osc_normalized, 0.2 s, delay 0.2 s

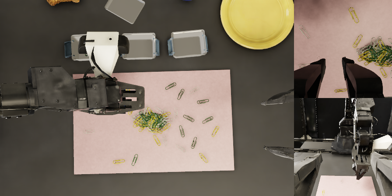R -3 -182 323, -2 100 8, 100 1 2, 62. L 45 88 90, 0 0 -100, -1 -100 0, 20. Camera 3 -3 862, 7 2 -100, 0 -100 -2

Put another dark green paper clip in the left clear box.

[0.000, 0.000, 0.000, 0.000, 0.000, 0.000, -0.98, -0.162, -0.059, -0.037, -0.001, 0.000, -0.114, 0.31]
